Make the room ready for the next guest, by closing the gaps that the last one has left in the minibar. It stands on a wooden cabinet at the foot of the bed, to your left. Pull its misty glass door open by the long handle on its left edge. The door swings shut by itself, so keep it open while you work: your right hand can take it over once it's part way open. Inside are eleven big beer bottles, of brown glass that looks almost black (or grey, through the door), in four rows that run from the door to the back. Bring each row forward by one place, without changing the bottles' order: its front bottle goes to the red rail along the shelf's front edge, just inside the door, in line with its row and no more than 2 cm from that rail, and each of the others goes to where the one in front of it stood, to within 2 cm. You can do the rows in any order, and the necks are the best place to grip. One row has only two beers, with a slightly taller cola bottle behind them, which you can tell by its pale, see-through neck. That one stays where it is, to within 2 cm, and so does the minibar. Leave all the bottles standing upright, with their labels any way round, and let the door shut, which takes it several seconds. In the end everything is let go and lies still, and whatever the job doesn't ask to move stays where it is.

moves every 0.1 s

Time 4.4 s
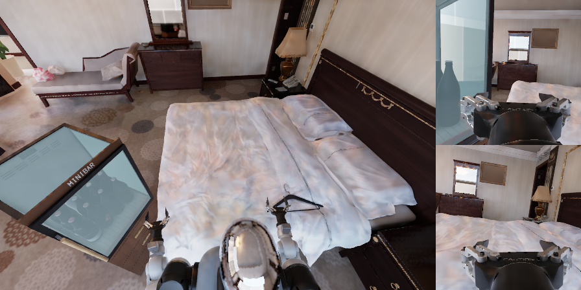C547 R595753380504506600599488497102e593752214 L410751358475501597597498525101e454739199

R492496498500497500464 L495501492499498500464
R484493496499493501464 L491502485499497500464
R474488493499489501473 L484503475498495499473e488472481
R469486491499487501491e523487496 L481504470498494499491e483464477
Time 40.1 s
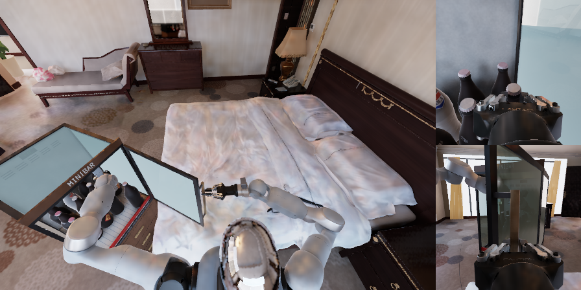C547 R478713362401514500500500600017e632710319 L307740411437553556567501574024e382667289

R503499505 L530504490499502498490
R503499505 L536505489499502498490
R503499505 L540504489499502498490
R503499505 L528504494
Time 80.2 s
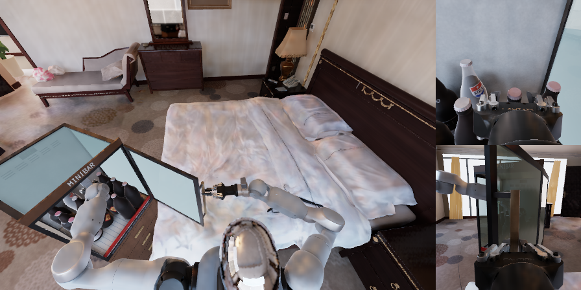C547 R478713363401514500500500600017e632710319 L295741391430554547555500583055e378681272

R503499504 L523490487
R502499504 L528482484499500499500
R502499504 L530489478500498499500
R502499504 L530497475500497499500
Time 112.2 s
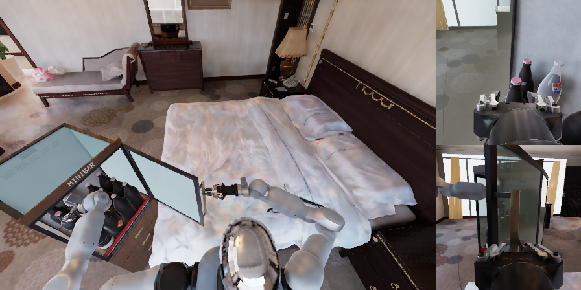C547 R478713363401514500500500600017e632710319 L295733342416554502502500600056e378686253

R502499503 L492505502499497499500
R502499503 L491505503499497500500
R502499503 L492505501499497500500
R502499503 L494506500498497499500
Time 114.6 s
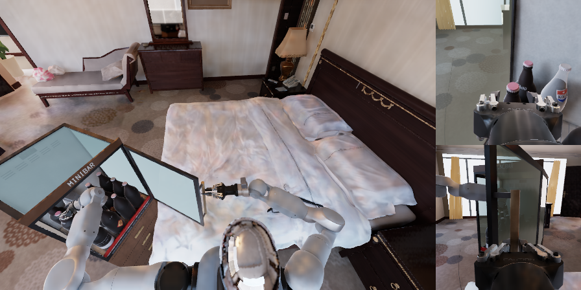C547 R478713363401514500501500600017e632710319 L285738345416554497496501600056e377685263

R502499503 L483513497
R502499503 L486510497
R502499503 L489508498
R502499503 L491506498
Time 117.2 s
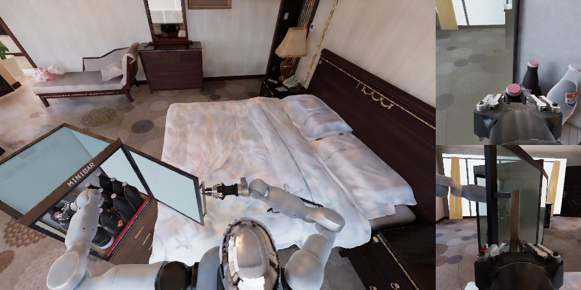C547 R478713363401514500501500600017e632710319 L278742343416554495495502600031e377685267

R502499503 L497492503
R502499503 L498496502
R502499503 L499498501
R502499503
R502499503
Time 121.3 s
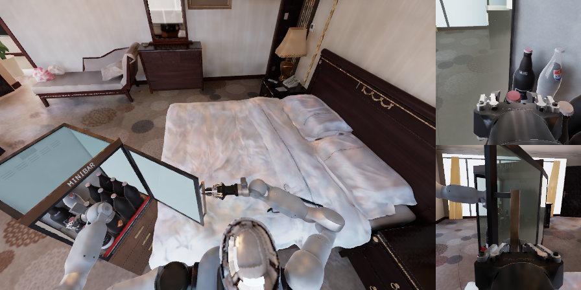C547 R478713363401514501501500600017e632710319 L300741337416554509511500599055e380687243

R502499502 L491503496498500497500
R502499502 L478495502
R502499502 L472493508499498499500
R502499502 L475495507
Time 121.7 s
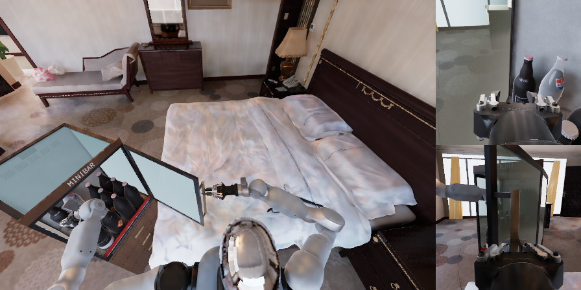C547 R478713363401514501501500600017e632710319 L291737339416554508510500600056e379687248

R502499502 L475499510499497499500
R502499502 L472501512499496499500
R502499502 L471502515499496499500
R502499502 L471503514499496499500
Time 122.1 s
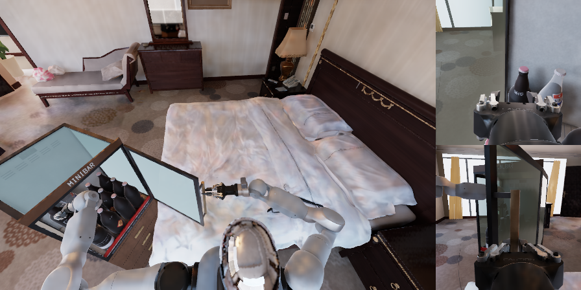C547 R478713363401514501501500600017e632710319 L280735346416553505505499600056e378685260

R502499502 L473503512499496499500
R502499502 L477503509498497499500
R502499502 L481504506498497499500
R502499502 L490506501
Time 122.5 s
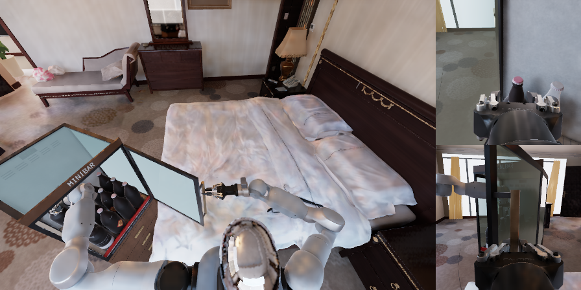C547 R478713363401514501501500600017e632710319 L272733351415553502502499600056e377684271

R502499502 L492506501
R502499502 L492507501
R502499502 L492506503499499498500
R502499502 L494506501
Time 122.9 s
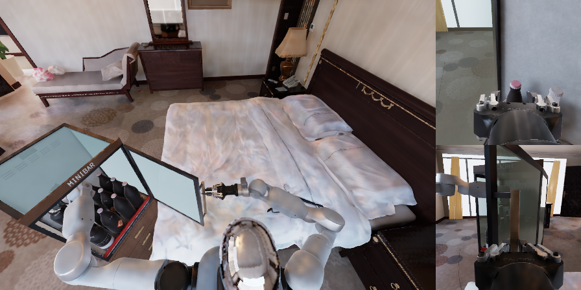C547 R478713363401514501501500600017e632710319 L268733353415553501500499600056e378684276

R502499502 L494506501
R502499502 L495507501498499499500
R502499502 L495506501
R502499502 L495506502
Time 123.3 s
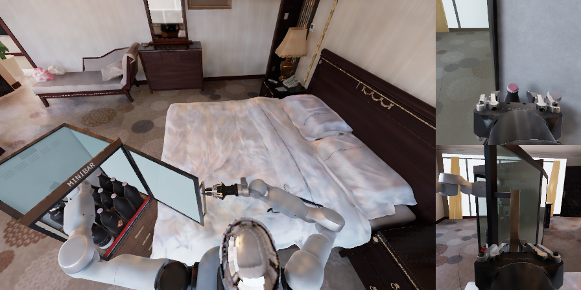C547 R478713363401514501501500600017e632710319 L265732355415553500499500600056e379683281

R502499502 L497506499
R502499502 L500507497
R502499502 L502507498
R502499502 L502507498
R502499502 L502507498
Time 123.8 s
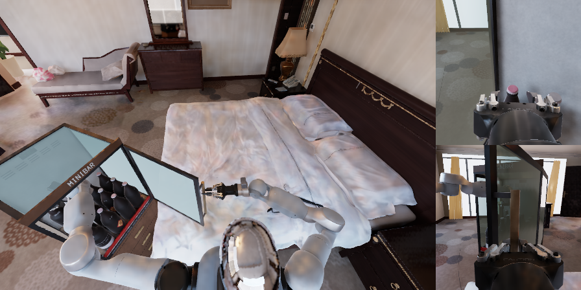C547 R478713363401514501501500600017e632710319 L264732355415553499499500600056e379683282

R502499502 L502507498
R502499502 L501505498
R502499502 L501503499
R502499502 L501502500
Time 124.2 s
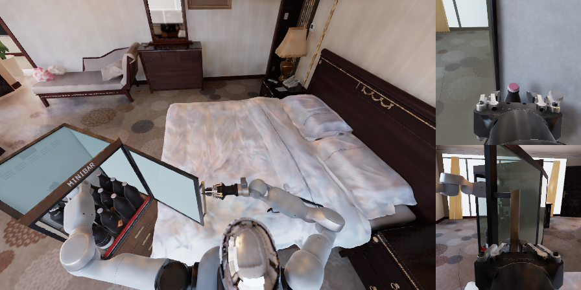C547 R478713363401514501501500600017e632710319 L265734355416554499499501600056e379683282

R502499502
R502499502
R502499502
R502499502
R502499502
R502499502 L493505499
R502499502 L487511499
R502499502 L481514497
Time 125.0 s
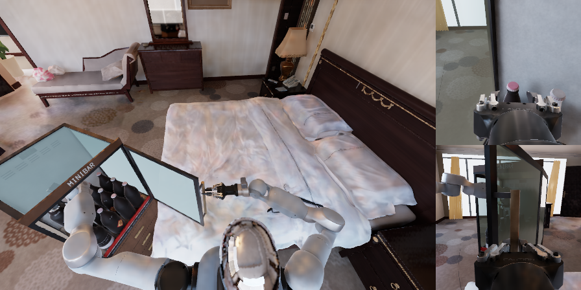C547 R478713363401514501501500600017e632710319 L262737355416554500500501600056e379684285

R502499502 L480514497
R502499502 L482512496
R502499502 L485509496
R502499502 L488507496
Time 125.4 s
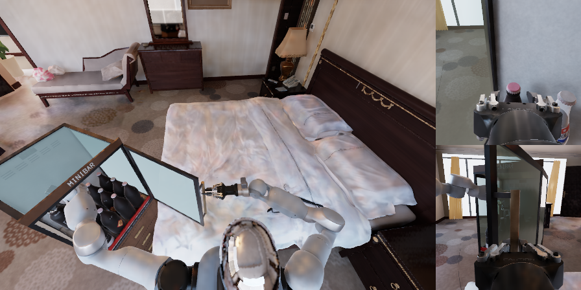C547 R478713363401514501501500600017e632710319 L256742355416554499500501600056e381685292

R502499502 L490506497
R502499502 L493503498
R502499502 L496500499500499501460
R502499502 L499499499500499500460
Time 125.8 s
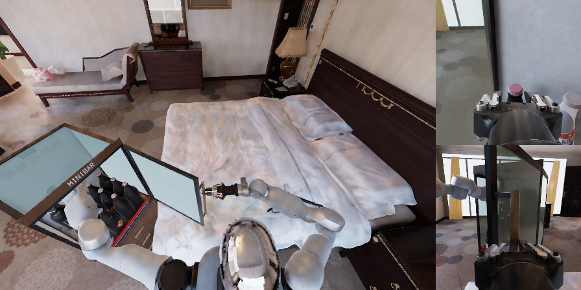C547 R478713363401514501501500600017e632710319 L254743355416554499499501600038e383687296

R502499502 L500499500500499500460
R502499502 L499500500500500500472
R502499502 L499500499501500500471
R502499502 L499499499501500500471
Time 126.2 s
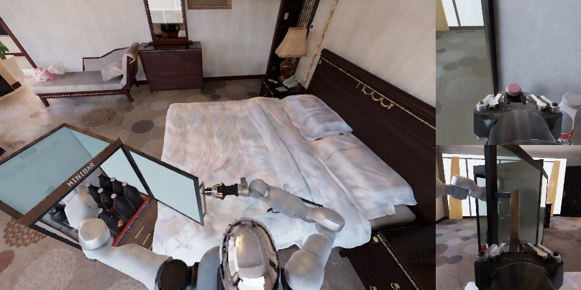C547 R478713363401514501501500600017e632710319 L254743355416554499499501600030e383687296

R502499502 L500498500
R502499502 L500497500500500501490
R502499502 L500495500
R502499502 L499493500
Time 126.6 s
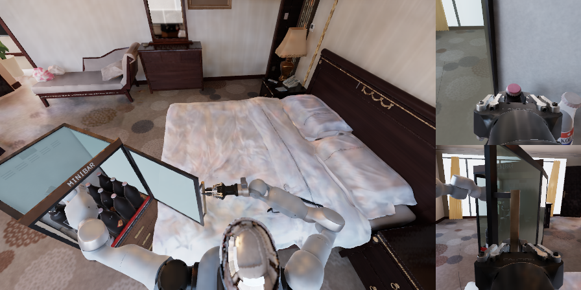C547 R478713363401514501501500600017e632710319 L254743355416554499499501600030e382687295

R502499502 L498492500500499502490
R502499502 L497490499500499503490
R502499502 L497489500501500504490
R502499502 L496489499501500503490
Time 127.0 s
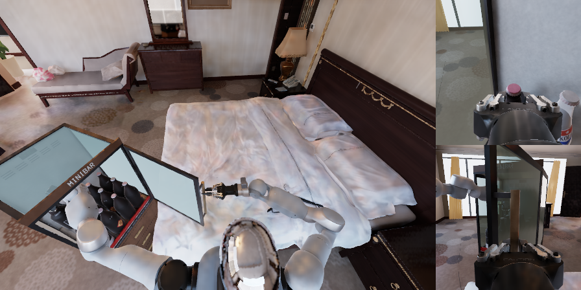C547 R478713363401514501501500600017e632710319 L255743355416554499500502600030e382686295

R502499502 L495490498e500494501
R502499502 L495491498
R502499502 L495489499
R502499502 L495489500502499501490
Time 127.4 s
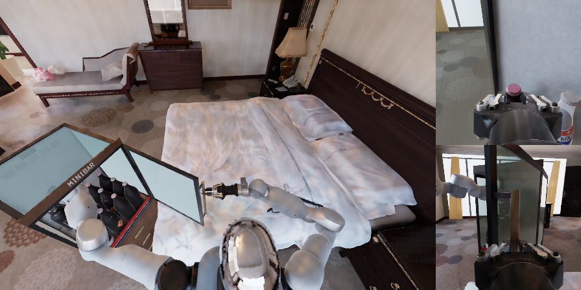C547 R478713363401514501501500600017e632710319 L255742355416554499500502600030e382685295

R502499502 L495490500
R502499502 L496492499
R502499502 L498496500
R502499502 L499497500
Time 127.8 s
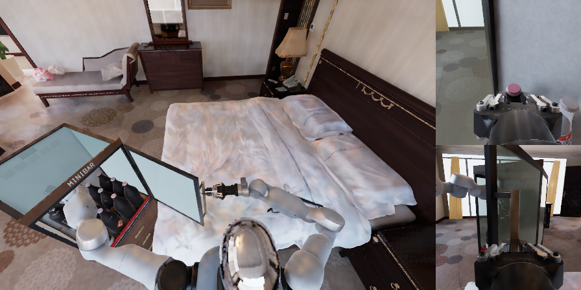C547 R478713363401514501501500600017e632710319 L254740355416554499499501600030e382685295

R502499502 L499498500
R502499502
R502499502
R502499502
R502499502
R502499502
R502499502
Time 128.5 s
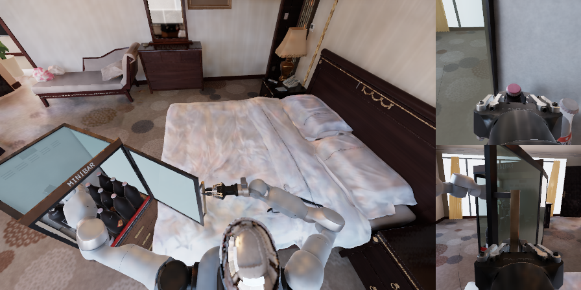C547 R478713363401514501501500600017e632710319 L254740355416554499499501600030e382685295

R502499502
R502499502
R502499502
R502499502
R502499502 L501500499
R502499502
R502499502 L503500498
R502499502 L505500497
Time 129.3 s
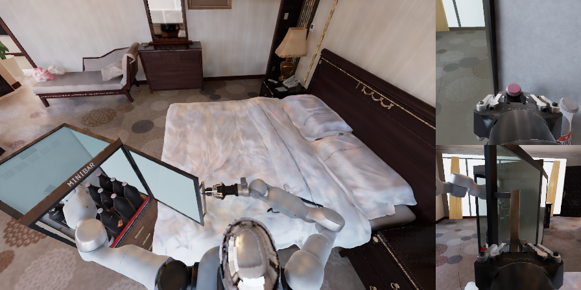C547 R478713363401514501501500600017e632710319 L254740355416554499499500600030e382684294

R502499502 L509500496
R502499502 L512501497500500499490
R502499502 L517501497
R502499502 L520501497500500499490
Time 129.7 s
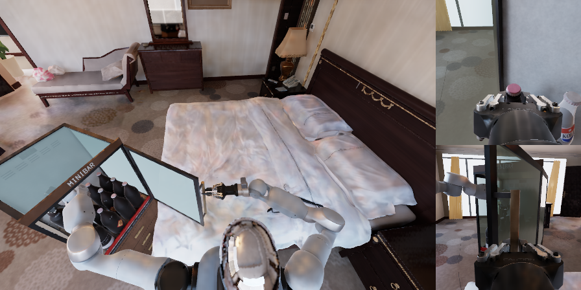C547 R478713363401514501501500600017e632710319 L259740351416554497497501600030e380683286

R502499502 L523501496
R502499502 L524501497
R502499502 L525500498501500499490
R502499502 L526499498
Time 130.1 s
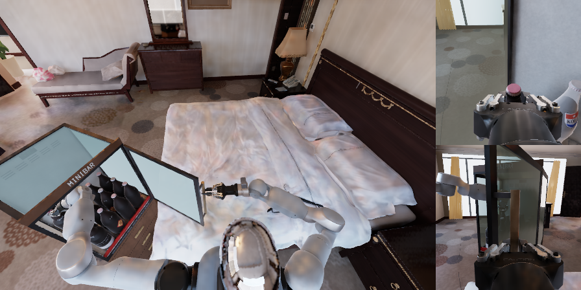C547 R478713363401514501501500600017e632710319 L267741346416555495495501600030e378683276

R502499502 L524498500
R502499502 L522498500
R502499502 L520498500500501499490
R502499502 L518498501
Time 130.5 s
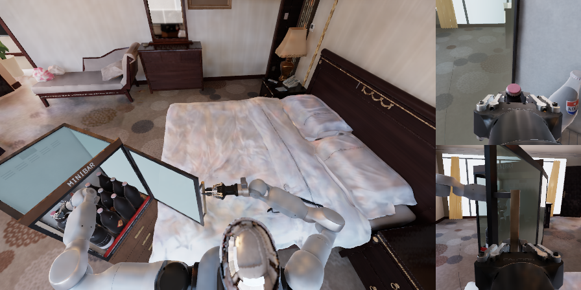C547 R478713363401514501501500600017e632710319 L274741344417555494494502600030e377684269

R502499502 L513497503
R502499502 L510497503
R502499502 L506498503
R502499502 L504500504
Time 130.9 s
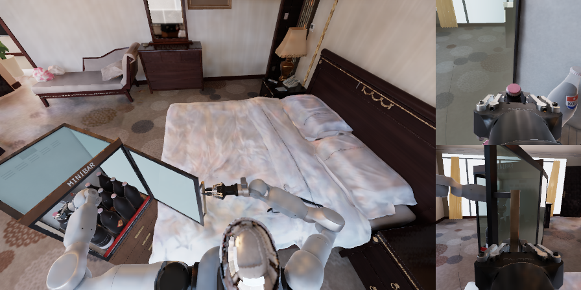C547 R478713363401514501501500600017e632710319 L277741343417556495495502600030e377685267

R502499502 L503502505
R502499502 L503505505
R502499502 L504505504
R502499502 L503503505
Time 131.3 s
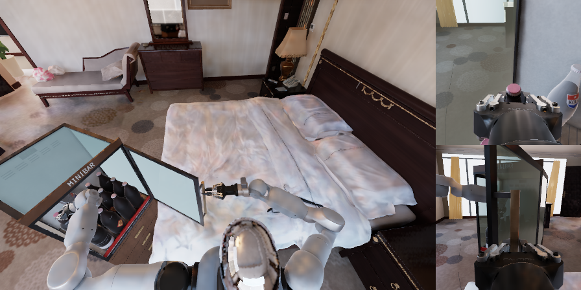C547 R478713363401514501501500600017e632710319 L277743343417555495494501600030e377685267

R502499502 L503502505500501500527
R502499502 L503501505500501500527
R502499502 L504503504500501499524
R502499502 L505506501499501498508
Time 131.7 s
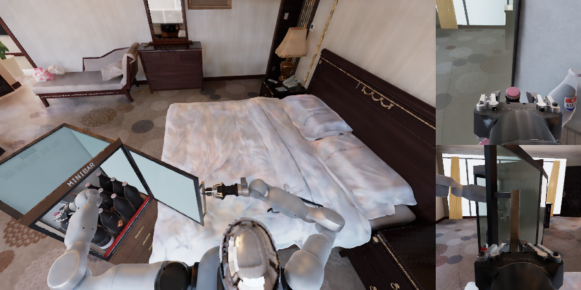C547 R478713363401514501501500600017e632710319 L276742344416554495494500600055e377685267

R502499502 L511500502
R502499502 L516494502
R502499502 L527483503500502499500
R502499502 L536478502500503499500
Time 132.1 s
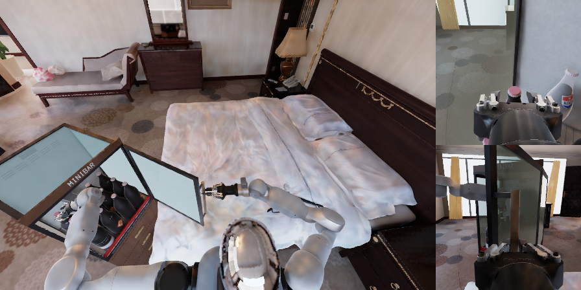C547 R478713363401514501501500600017e632710319 L283736343416554495494501600056e377686263

R502499502 L541485501500507499500
R502499502 L541493498500509499500
R502499502 L540499494499509499500
R502499502 L540498496500509500500
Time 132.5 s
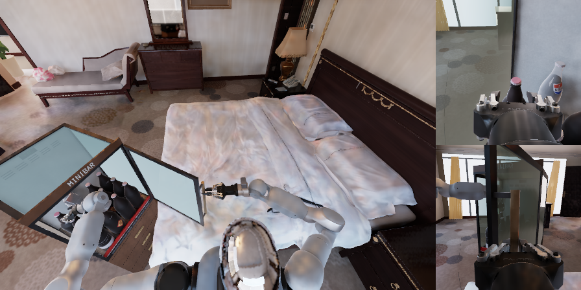C547 R478713363401514501501500600017e632710319 L297732340416554503503500600056e379689250

R502499502 L541498494500509500500
R502499502 L540498493499509500500
R502499502 L540498494499509500500
R502499502 L541499493499509500500
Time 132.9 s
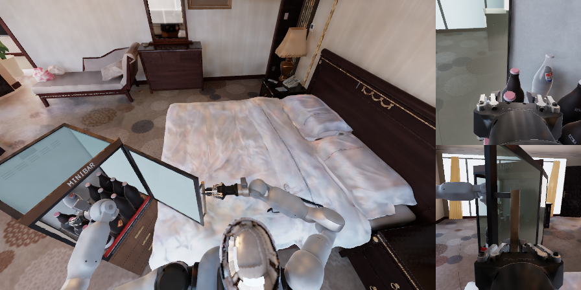C547 R478713363401514501501500600017e632710319 L311730337416552512514499599056e382691238

R502499502 L540499492499509500500
R502499502 L540499492499509501500
R502499502 L541498492499509501500
R502499502 L541499493499509500500
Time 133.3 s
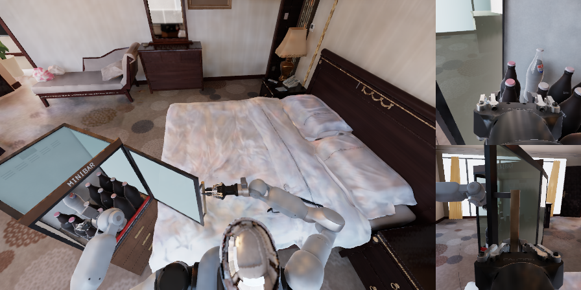C547 R478713363401514501501500600017e632710319 L325729333416551521524499597056e387693227

R502499502 L540498493499509500500
R502499502 L537499493499509500500e514491475
R502499502 L532499494499508500500e513488479
R502499502 L527500494498506500500
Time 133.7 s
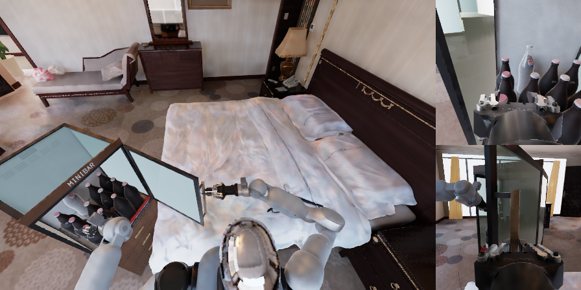C547 R478713363401514501501500600017e632710319 L336727330418550529533499594056e392691218

R502499502 L517502497498504500500
R502499502 L515502498499503500500
R502499502 L515502497499503500500
R502499502 L516502497498504500500e506488491
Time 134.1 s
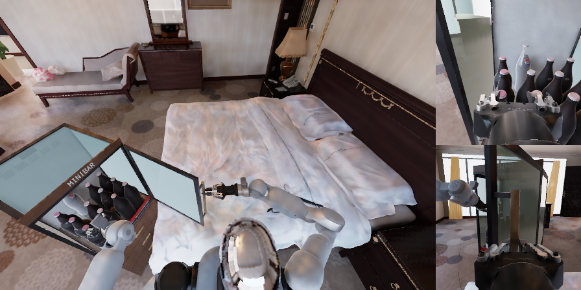C547 R478713363401514501501500600017e632710319 L341726329419549532537499593056e394690215

R502499502 L514503497498503499500e505486493
R502499502 L512502497498503499500
R502499502 L511502497
R502499502 L512502497499502500500
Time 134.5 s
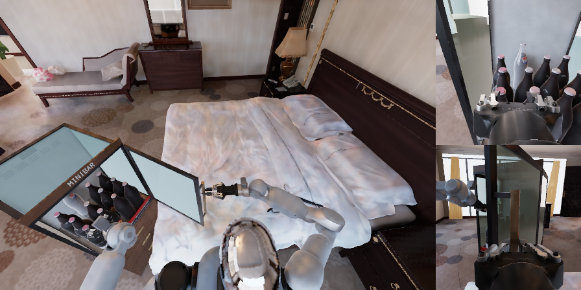C547 R478713363401514501501500600017e632710319 L343726328420549534539500592056e395688213

R502499502 L512502498499503500500
R502499502 L509504498e503488496
R502499502 L506504498e501488498
R502499502 L505504499
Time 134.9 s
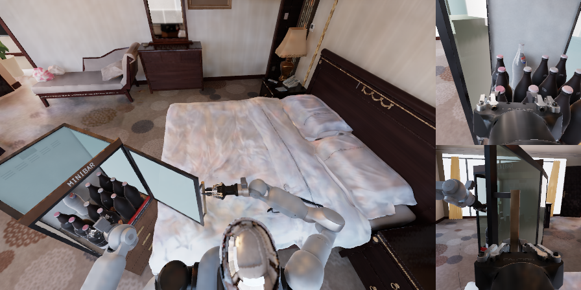C547 R478713363401514501501500600017e632710319 L345726327420549535540500591056e396685211

R502499502 L505504499
R502499502 L505504499
R502499502 L505504499
R502499502 L503503500
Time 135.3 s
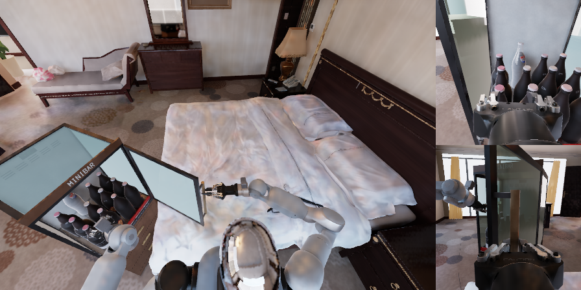C547 R478713363401514501501500600017e632710319 L346726327420549536541500591056e397685211

R502499502 L502502500
R502499502
R502499502
R502499502
R502499502
R502499502
R502499502
R502499502 L505505493501501501500
R502499502 L510510487501501503500
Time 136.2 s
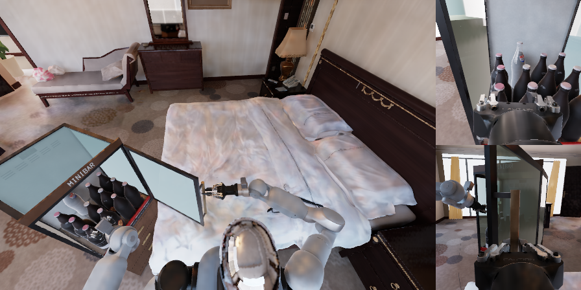C547 R478713363401514501501500600017e632710319 L347727326420548536542500591056e399684209

R502499502 L516517479502502504500
R502499502 L520520477502503505500
R502499502 L521523473501503504500
R502499502 L517524472502503503500e537500471
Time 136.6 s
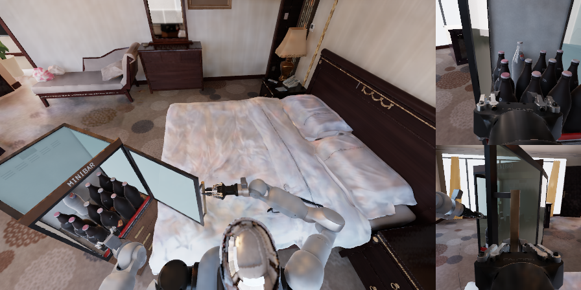C547 R478713363401514501501500600017e632710319 L354734317418540542546501589056e409680199

R502499502 L512525469502502503500e542504470
R502499502 L510526468502502503500
R502499502 L507518479
R502499502 L500519476501501501500e530501485
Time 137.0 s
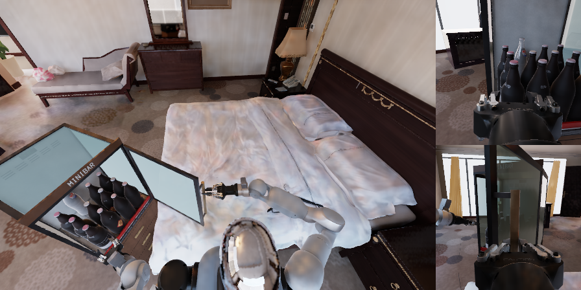C547 R478713363401514501501500600017e632710319 L357742307419535546550500587056e422679190

R502499502 L495518474502502504500e537504482
R502499502 L491525463502501503500
R502499502 L494517475
R502499502500501500530 L492517473500500502500
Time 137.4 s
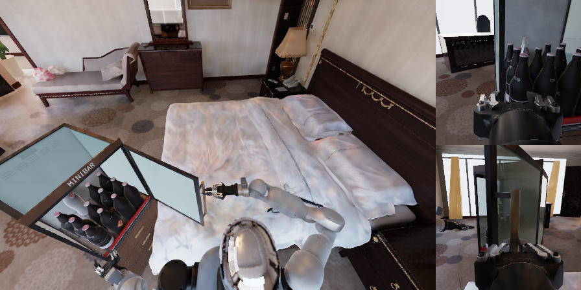C547 R478713363401514501501500600019e632710319 L355748298419531550553500585056e433679184

R502499502500501500530 L493517474501502503500e522503493
R501500501500501500525 L490525464501501503500e523503493
R499501498500500500508 L491516474
L492517474500501502500
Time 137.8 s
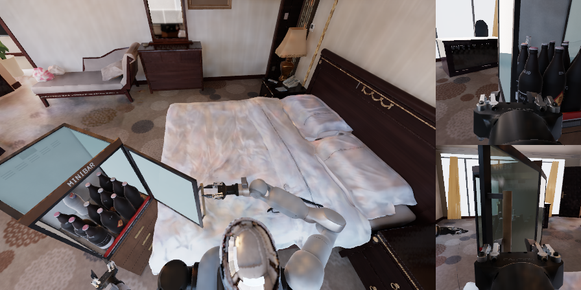C547 R479712364401514502502500600046e632709318 L353755289419527552554500584056e439680182

L492517474502502503500
L490524464501501503500
L493517475
R507500501 L492516475500501502500
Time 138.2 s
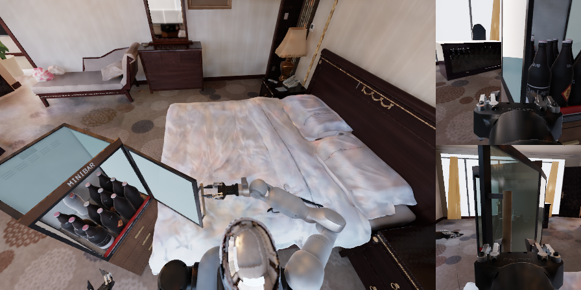C547 R479712363401514502502500600046e632709318 L350762279420524555557500582056e443681181

R514499501 L492517474502503503500e515517497
R526496501 L493515477e515516497
R533494501 L496506488
R537495501500501501500
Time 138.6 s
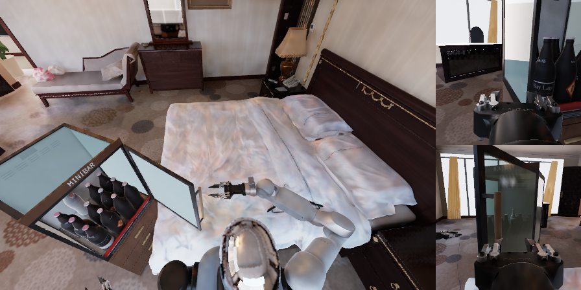C547 R490712364401514502502500600046e639707311 L348766273421521558559500581056e446685180

R537497500500503501500
R523498499
R519500497500503500500e512500480
R519501496500504500500e513500477
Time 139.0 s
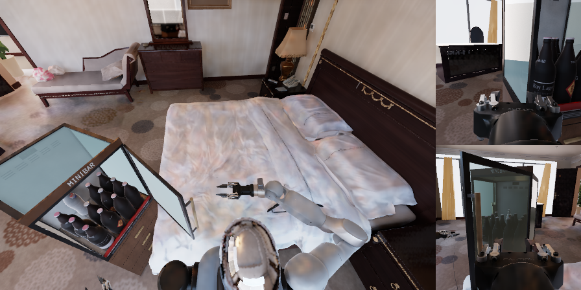C547 R499711364401514506506500600046e644705303 L348766273421521558559500581056e447685180

R521503498499505500500
R517502498500504500500
R514501498500504500500
R510501497500503500500
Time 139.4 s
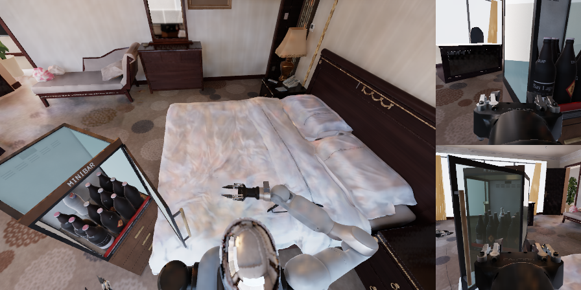C547 R507713365402514514514500599046e649703294 L348766273421521558559500581056e447685180

R508500497500502500500
R507500497500502500500
R507499498
R506500497500502501500
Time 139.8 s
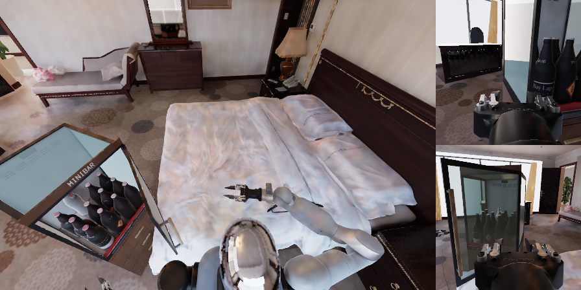C547 R510713365403514518518500598046e650701291 L348766273421521558559500581056e447685180

R506500498
R503500496
R501499497
R499498497
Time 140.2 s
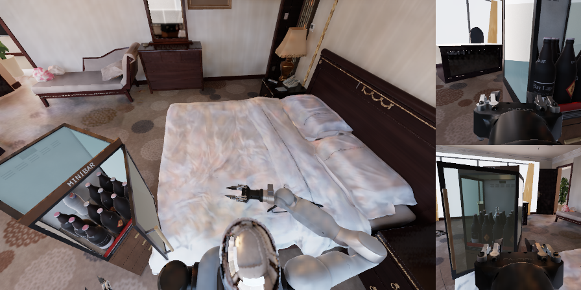C547 R511714364403514519519500598046e651700289 L348766273421521558559500581056e447685180

R499498497
R499498497
R499498497
R499499498
